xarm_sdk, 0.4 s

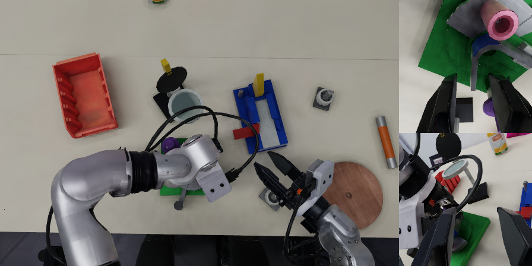R 251 -87 138, 71 69 -13, 55 -66 -51, 39. L 272 47 55, 11 8 -99, -53 85 1, 30. Camera 146 33 851, 21 0 -98, 2 -100 0
right.set_servo_cartesian([250.7, -86.9, 138.3, -104.1, -58.5, -33.5])
right.set_gripper_position(399)
left.set_servo_cartesian([272.1, 46.7, 55.4, 179.2, 7.8, -148.1])
left.set_gripper_position(304)

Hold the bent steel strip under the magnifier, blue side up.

right.set_servo_cartesian([250.7, -86.7, 138.6, -104.0, -58.5, -33.7])
right.set_gripper_position(408)
left.set_servo_cartesian([274.0, 48.4, 44.0, 179.0, 8.4, -148.1])
left.set_gripper_position(0)
